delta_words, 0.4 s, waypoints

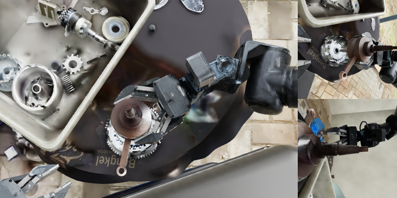R -43 672 97, -88 -2 -47, -47 5 88, 75. L -168 665 -9, 60 64 47, 62 0 -79, 32. Camera 797, 0 98 21, 100 0 0

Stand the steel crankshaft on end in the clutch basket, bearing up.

R down 13 near 1 tipaway 0 close 41 L right 0 tipaway 0 open 1
